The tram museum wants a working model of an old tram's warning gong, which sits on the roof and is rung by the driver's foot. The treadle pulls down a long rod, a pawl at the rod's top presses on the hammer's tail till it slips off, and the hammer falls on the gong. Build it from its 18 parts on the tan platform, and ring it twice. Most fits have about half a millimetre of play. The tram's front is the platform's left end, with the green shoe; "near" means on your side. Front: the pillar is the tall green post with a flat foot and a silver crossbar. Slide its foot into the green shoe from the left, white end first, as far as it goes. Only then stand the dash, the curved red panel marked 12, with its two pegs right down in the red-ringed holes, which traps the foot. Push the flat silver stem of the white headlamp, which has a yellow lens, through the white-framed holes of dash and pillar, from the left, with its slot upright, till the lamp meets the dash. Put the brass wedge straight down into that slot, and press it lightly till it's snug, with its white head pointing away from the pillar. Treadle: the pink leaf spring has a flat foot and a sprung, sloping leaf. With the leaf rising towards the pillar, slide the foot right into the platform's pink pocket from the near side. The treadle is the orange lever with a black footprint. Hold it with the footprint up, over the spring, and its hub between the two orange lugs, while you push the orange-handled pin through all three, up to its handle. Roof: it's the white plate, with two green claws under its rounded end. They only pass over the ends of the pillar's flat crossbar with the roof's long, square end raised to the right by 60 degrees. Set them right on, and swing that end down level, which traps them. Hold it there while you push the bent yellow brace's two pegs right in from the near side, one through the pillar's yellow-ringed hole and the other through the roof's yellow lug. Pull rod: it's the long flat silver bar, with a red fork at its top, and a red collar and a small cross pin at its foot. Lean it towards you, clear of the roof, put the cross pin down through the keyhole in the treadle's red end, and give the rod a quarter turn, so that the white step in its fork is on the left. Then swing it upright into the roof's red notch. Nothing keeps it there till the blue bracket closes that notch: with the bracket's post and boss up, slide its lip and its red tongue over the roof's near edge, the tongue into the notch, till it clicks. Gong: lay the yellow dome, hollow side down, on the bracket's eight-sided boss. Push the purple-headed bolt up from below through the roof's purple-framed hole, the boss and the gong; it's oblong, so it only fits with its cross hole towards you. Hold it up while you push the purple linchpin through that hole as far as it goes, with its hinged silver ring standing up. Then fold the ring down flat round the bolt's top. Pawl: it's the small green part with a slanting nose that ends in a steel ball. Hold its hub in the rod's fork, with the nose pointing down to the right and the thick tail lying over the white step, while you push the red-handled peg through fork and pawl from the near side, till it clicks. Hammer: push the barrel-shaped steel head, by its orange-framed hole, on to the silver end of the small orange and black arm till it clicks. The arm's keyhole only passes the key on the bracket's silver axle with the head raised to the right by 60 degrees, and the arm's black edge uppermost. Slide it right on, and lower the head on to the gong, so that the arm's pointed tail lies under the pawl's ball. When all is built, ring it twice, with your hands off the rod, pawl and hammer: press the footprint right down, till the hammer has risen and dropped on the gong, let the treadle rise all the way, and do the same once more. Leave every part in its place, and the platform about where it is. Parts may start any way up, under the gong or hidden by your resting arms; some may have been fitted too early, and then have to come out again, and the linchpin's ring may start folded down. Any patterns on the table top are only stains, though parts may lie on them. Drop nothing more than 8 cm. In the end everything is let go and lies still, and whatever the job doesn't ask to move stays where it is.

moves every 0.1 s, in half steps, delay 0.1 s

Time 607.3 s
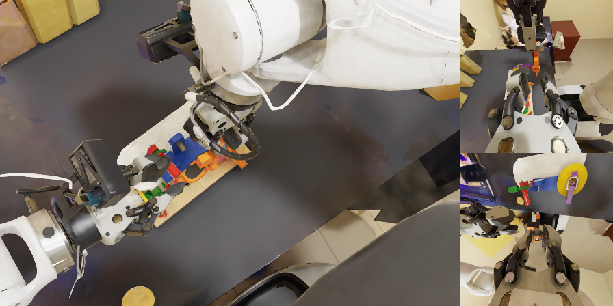C575 R495655293478596485579526555020e583576285 L483659285580527554556499417022e418625175

R499510502504480508490 L465526494489482504500
R500510500504480508490 L468526493489482504500
R496512502507470510490 L453538492482474507500
R499510502504480505490 L466528492488482503500
